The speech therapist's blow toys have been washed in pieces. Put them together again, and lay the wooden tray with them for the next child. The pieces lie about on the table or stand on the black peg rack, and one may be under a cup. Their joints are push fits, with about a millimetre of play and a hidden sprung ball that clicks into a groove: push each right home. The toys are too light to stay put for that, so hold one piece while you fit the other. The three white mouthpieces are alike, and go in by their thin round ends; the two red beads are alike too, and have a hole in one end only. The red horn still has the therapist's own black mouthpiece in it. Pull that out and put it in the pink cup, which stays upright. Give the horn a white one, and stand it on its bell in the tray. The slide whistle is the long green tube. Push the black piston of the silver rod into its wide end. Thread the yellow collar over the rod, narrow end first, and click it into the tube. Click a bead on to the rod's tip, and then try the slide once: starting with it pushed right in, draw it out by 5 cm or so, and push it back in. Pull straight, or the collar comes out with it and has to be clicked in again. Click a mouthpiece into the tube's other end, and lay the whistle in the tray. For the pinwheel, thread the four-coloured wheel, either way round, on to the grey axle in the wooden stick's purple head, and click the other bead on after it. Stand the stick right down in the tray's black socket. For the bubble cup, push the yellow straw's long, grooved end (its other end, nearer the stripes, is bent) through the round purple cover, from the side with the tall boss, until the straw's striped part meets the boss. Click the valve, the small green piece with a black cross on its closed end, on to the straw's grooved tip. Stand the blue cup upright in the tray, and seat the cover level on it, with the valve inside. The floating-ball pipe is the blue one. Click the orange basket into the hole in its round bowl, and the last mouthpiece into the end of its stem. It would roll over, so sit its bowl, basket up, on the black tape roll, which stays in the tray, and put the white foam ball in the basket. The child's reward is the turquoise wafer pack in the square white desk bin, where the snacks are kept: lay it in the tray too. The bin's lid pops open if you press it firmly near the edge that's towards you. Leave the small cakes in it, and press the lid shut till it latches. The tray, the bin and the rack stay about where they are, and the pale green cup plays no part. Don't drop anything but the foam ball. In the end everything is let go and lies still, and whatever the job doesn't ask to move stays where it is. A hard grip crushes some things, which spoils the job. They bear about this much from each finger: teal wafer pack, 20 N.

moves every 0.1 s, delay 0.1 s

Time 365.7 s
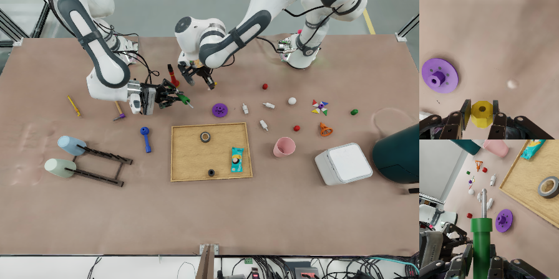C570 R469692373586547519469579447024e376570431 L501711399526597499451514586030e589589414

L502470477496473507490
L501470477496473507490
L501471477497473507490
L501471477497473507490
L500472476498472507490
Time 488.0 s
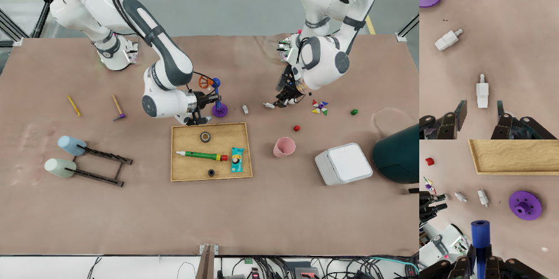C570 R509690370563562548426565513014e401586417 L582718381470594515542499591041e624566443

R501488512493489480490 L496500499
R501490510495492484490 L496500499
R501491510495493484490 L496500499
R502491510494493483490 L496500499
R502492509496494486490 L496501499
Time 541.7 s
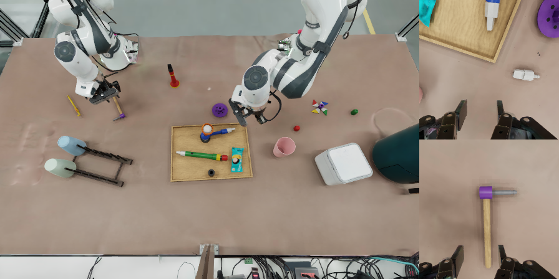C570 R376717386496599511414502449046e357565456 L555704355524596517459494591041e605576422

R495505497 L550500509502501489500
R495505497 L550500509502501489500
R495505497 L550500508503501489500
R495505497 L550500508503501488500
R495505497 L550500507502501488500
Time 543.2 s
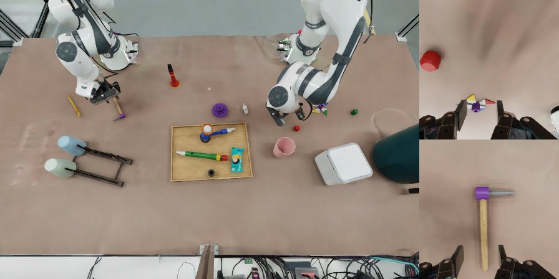C570 R374719386495599509414500449046e358565455 L609714370557576532457494590041e610575421

L547505503501500487500
L544506502501500487500
L531505498500500490500
L527506496499500491500e501508485
L523506494499500491500e501508485
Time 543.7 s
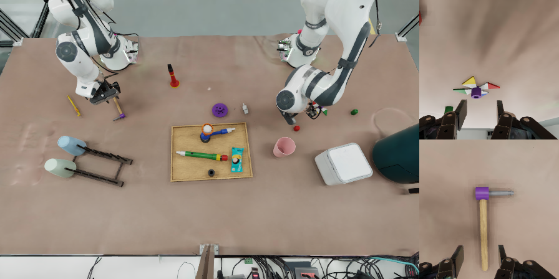C570 R374719386495599509414500449046e358565455 L625716375564568535456495590041e612576420

L522506493499500491500
L519505493499500492500
L514504492499501493500
L510504492498501494500
L509504492498501495500
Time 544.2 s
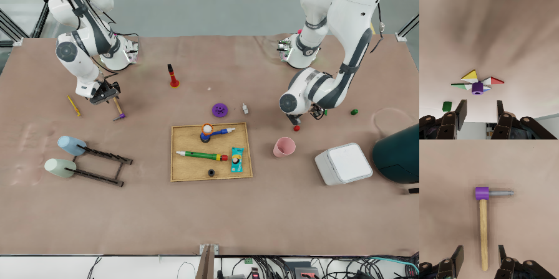C570 R374719386495599509414500449046e358565455 L632718377567564537455496589041e613577417

L509505492498501495500
Re495500500 L509506491498501496500
Re495500500 L510507491497501496500
L509507490497501497500
R504499500 L506507488497501497500
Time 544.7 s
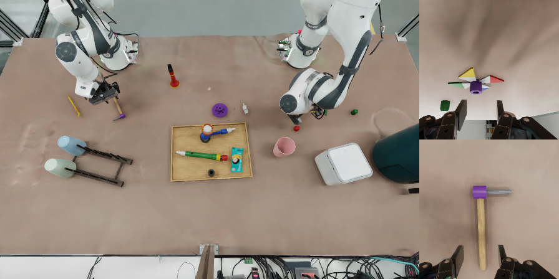C570 R373719386494599509414500449046e357565455 L635720379569562538455496589041e613577416

R505498500 L504505487497501497500
R504498500 L503504486496501497500
R503498500 L503504486496501497500
R501498500 L502504486496501497500
R501498499 L502504486497502497500
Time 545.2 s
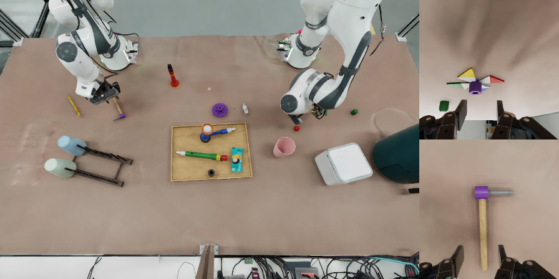C570 R374719386494599509414500449046e357565455 L635720379569562538455496589041e613577416

R501498499 L502504486497502497500
R501498499 L502504486497502497500
R501498500 L502504486497501498500
R501498500 L502504486497501498500
L501503488497501498500
L501503488497501498500
L501502489497500498500
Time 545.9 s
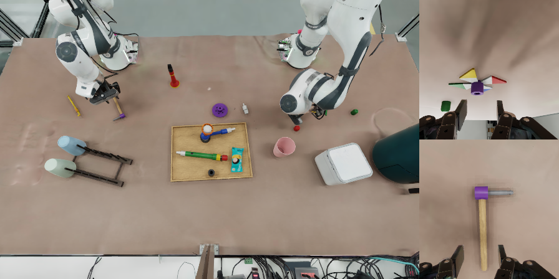C570 R374719386494599509414500449046e357565455 L636720379569562537456497590041e613578416

L501502489498500498500
L501502490
L501502490
L501502489
L501502489
L501502489
L501502489
L501502489
L501502490
L500502492
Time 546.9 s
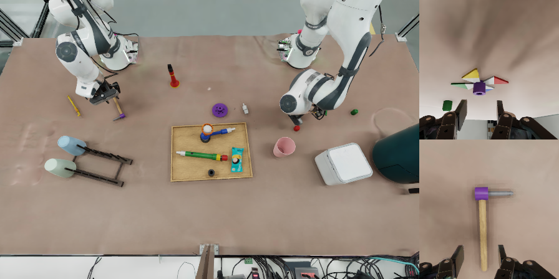C570 R374719386494599509414500449046e356565455 L636720377570562536456498590041e613578415

L500501495
L500500497
L500499498
L500499498
hold
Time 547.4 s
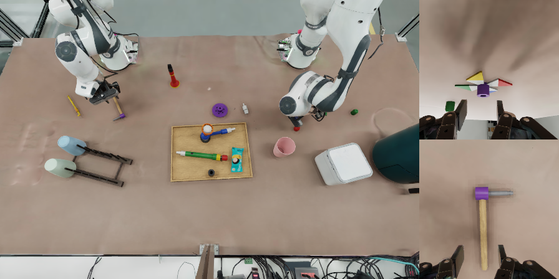C570 R374718386495599509414500449046e356565455 L636721376570562535456499590041e613579414

hold
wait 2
R498510502501500499500 L507505504
R497519504 L514511507499499500500
R497519503 L513511507
R497525503502500498500 L515514510
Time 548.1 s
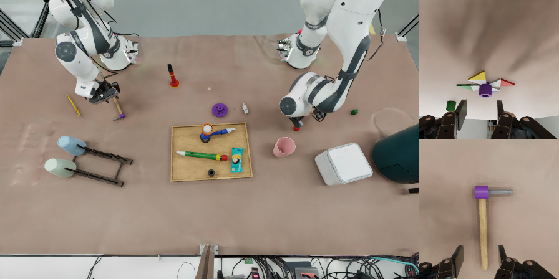C570 R374719386495599509414500450046e356565454 L638722376571561535456500590041e613579413

R497527502 L515514512
R497527500 L513513512
R496526500 L511511512
R496524499 L509510511
R496522499 L508509510
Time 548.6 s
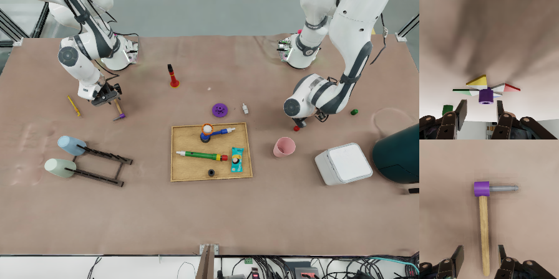C570 R374725388497599511413503451046e359565448 L643726378571561536455500589041e614581411

R497517498 L506506508
R496516498 L505506508
R496516498 L506506508
R496515497 L505506508
R496515497 L505506508
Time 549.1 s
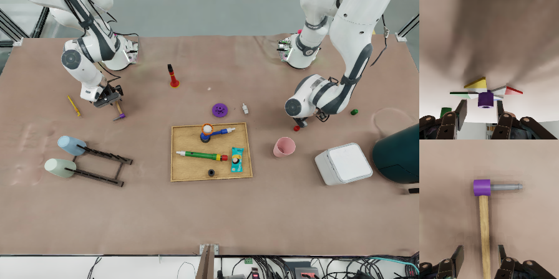C570 R374728388497599511413503451046e362566443 L645728379571561536455500589041e614581410

R495515498 L505506508
R495513497 L503505508
R495512497 L502504507
R495510497 L501503507
R495509496 L501502506
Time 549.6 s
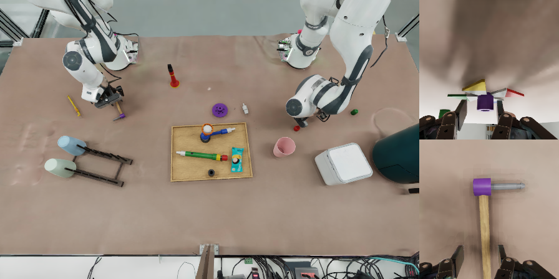C570 R374730389497599512413503451046e364566441 L646729379571561536455500589041e614582409

R496509496 L501501506
R496509496 L501501506
R496509496 L501501506
R495509496 L501501506
R495509496 L501501506
R495508497 L501501505
R496507498 L500499504
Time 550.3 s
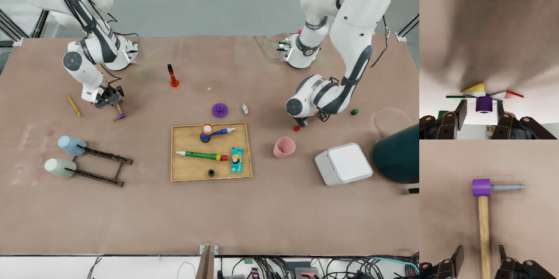C570 R374730388497599511413503450046e365566440 L646730380570561536455500589041e614582409

R497506497 L499498502
R497505497 L499497500
R497505497 L499496500
R497505497 L499496500
R497505497 L499496500
R497505497 L499496500
R497505497 L499496500
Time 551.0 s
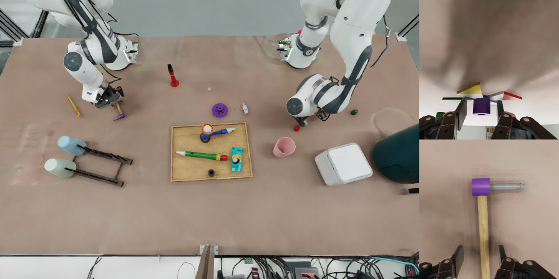C570 R374731388497599511413503450046e365566440 L646731381570562536455500589041e614582409

R497504498 L499496500
R498503498 L499496500
R500502498 L499496500
L499496500
L499497500
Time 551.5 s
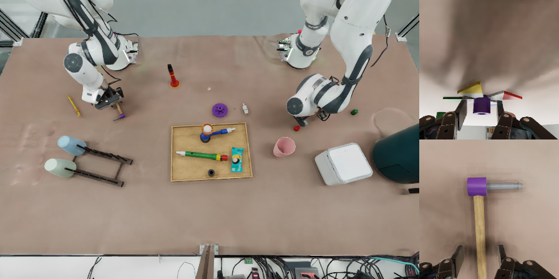C570 R373732388497599511414503450046e367567438 L646730381570562536455500589041e614581410

L499498501
hold
hold
hold
hold
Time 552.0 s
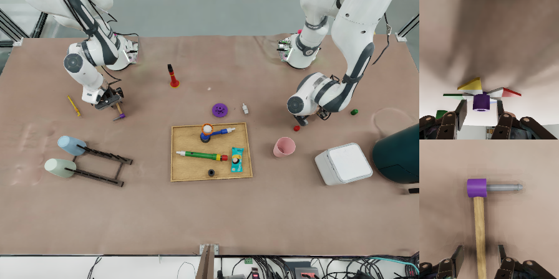C570 R373732388497599511414503450046e367567438 L646729381570562535455500589041e615581411

hold
R500500501500499500460 L500501499500500500460
R500500500500500500460 L500501499500500500460
R500500500500500500460 L500501500500500500462
R500500500500500500470 L500501500501500500478
R500500500500500500483 L500501500501500500479
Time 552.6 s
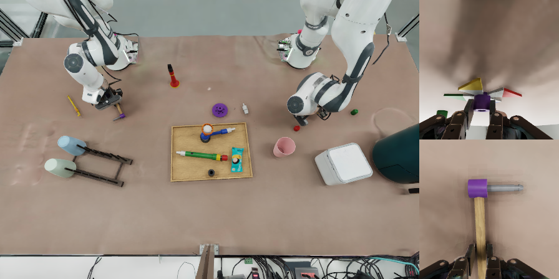C570 R373732388497599511414503449014e367567437 L646729381570562535455500589022e615581411

R500499500500500500489 L500501500501500500479
R499499500500500500489
R499499500500500500489
R499499500
R499499500
R499499500
R499499500
R499489500 L500491500
R499479500 L500480500
R514467501497499502490 L487468498499495501490
R529457501493498504490 L473456496497490501490
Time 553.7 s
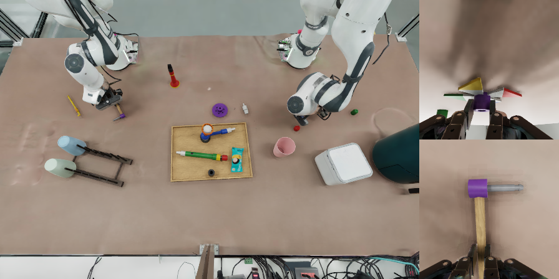C570 R373731387495599511415502448011e366567439 L646728381570562535455500589022e615580412

R542457502490497505490 L459457496496485502490
R548462504488496506490 L452461495496483503490
R546470506488496507490 L450469495496482503490
R529481508491498505490 L463481497497486502490
R527485507491498506490 L463485498497484501490
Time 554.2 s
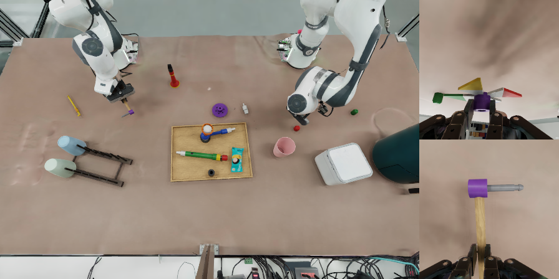C570 R390720386488599499418490443011e363565451 L634716379563565542442503582022e615575419

R528486505491497507490 L460487499497482501490
R535483503489496509490 L454485498497480501490
R528484501491497508490 L461487497498485500490
R530483498490497508490 L460487496498484500490
R531483496490497509490 L456487496499483500490
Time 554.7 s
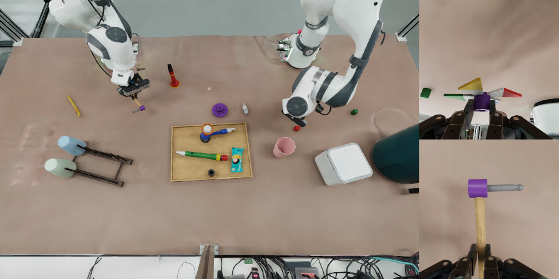C570 R403717388481598489423478440011e366564454 L623711378555568549430506571022e614575420

R536482495488496511490 L451486496499480500490
R529486496490498509490 L460490495500484500490
R532488495490497509490 L459491494500484500490
R534490494490497510490 L456492495500482499490
R539489493489497511490 L450491495501480499490
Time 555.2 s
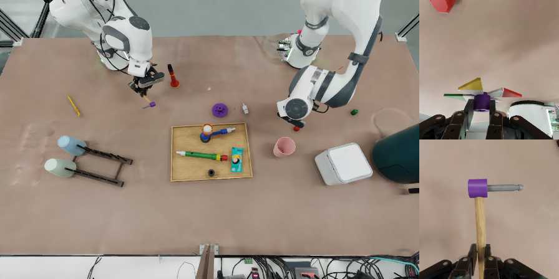C570 R416712388473594477429465439011e370565455 L611706376546570555419508558022e613575420

R531492493491498509490 L458494494501484499490
R534492493491498509490 L457493493502484499490
R535491491490497510490 L454493493502483499490
R540489490489497511490 L449490493502480499490
R533491491490498509490 L458493493502484499490
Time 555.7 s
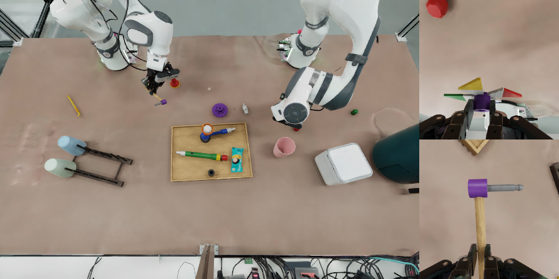C570 R429709388465588467437452439011e378566451 L599701375536570561410510542022e612577418

R535491491490498509490 L456492493503484499490
R536490490489498510490 L454491493503483499490
R541487489488497511490 L448490493504481499490
R534490490489498508490 L457493493503485499490
R537490490489498509490 L456492493504484499490
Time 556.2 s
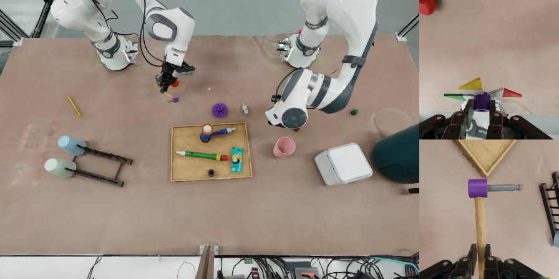C570 R443705388458580458446440441011e388569445 L586697374526570566404512526022e610578416

R538489488488498510490 L453491493504483498490
R543486488487497511490 L448488492505481498490
R536489489489498508490 L456491492504485499490
R538489489489498508490 L455491492505485499490
R539488488488498509490 L453490492505483499490
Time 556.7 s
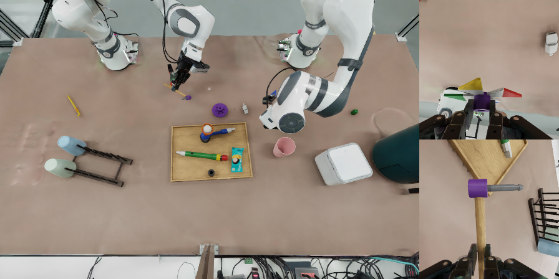C570 R456702389452571449456430444011e400575441 L573693372516569570401514510022e607581413

R544484487487498510490 L448488492506481498490
R537487489489499508490 L457491492505485499490
R538488489489498508490 L455490491506485499490
R538488488488498509490 L451488491507483498490
R538485486488498509490 L447486491507482498490
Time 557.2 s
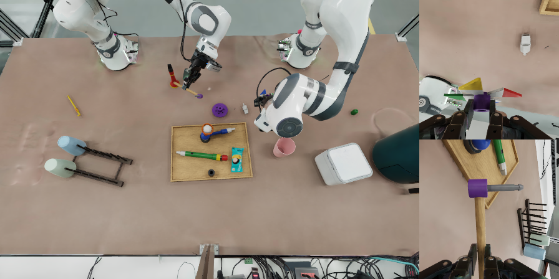C570 R469700388447561441466421449011e412583438 L561689371506567574402516493022e606583411

R537485487489498509490 L444485490508481498490
R534486487490498508490 L442485489508481498490
R530486486491498507490 L443485490509481498490
R525486486492499506490 L443485489509481498490
R521486486492499506490 L443484489510481497490
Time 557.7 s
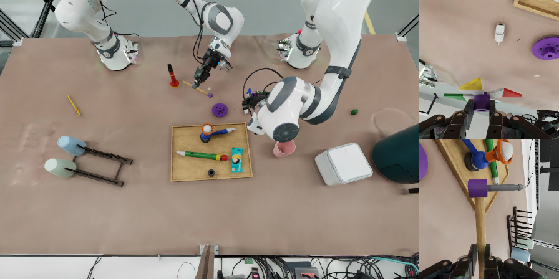C570 R481698388444551435475415455011e423592439 L544683369491563577406521473022e603587408

R518486487493499505490 L445484489510482497490
R513487487493499504490 L444483488510482498490
R509487488494499503490 L443482488511482498490
R505487488495499502490 L445483488511483498490
R504487488495499501490 L445483488512483498490
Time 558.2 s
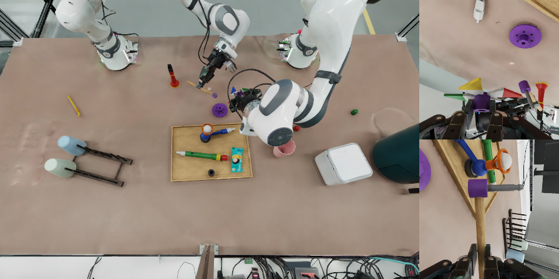C570 R485698388443547433478413457011e427597439 L527678367477558578415528455022e600590405

R503486488495500501490 L444483488512483498490
R503486488495500501490 L446484488512483498490
R502487488495500501490 L448486489512484499490
R502487488495499501490 L451489489510485499490
R502488489495499501490 L456492490509487500490
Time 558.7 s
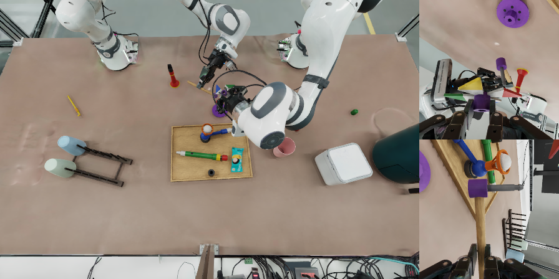C570 R486697388443547433478412457011e427597439 L511672365465551579426537444022e598594402

R502488489495499501490 L467495490507491500490
R502488489495499501490 L473500493506493501490
R502488489495499501490 L477505495506494501490
R502488489495499501490 L479506496505494502490
R502489491496500501490 L482507497505495502490
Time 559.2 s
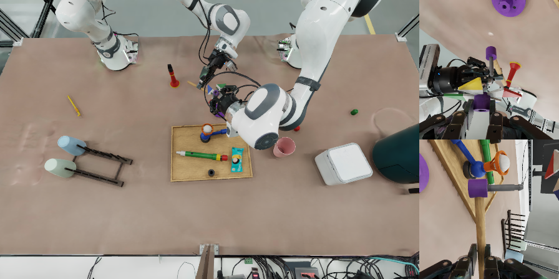C570 R486697387443546432479412458011e427597439 L504672365461548578431541440022e596596401

R501492494 L485507498504496502490
R501495497 L488506498504496502490
R501498498 L489504498504496502490
R501498499 L490504499504496503490
L491505500503496503490
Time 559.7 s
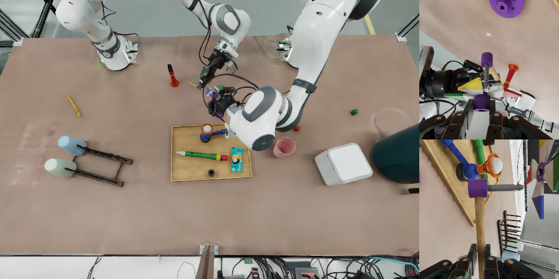C570 R486695385443544431479411460011e427598440 L503675366460548578432542440022e595598401

L491504500503496503490
L490502499503496503490
L490499499503497503490
L490498499503497504490
L490497498503497504490
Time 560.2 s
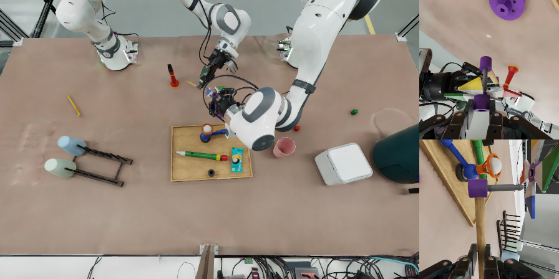C570 R486694385442544431479411460011e427598440 L503677366460548578433543440022e595598401

L490497498503497504490
L490497498503497504490
L490497498503497504490
L490497498503497504490
L492499498502497503490
L495501498502498502490
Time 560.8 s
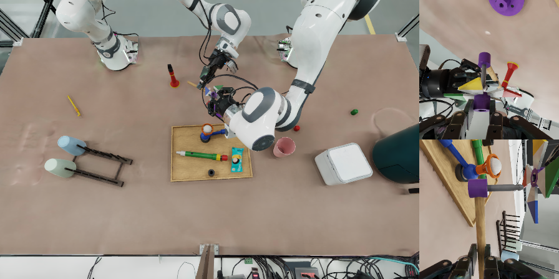C570 R486694385442544431479411460011e427598440 L502676366458546578433542439022e595598401

L498501498
hold
L500499498
L500498498
L500499498
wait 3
L500500501
L499501503
